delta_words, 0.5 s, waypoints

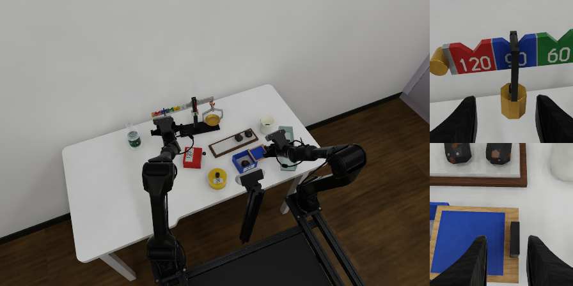R 252 1078 740, -32 72 62, 89 1 45, 25. L -232 1024 856, -25 26 93, 96 0 26, 39. Camera 1181, 0 81 58, 100 0 0

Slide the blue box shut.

R right 10 down 10 near 4 tipnear 2 cw 1 tipright 2 close 1 L left 1 down 1 cw 1 open 1
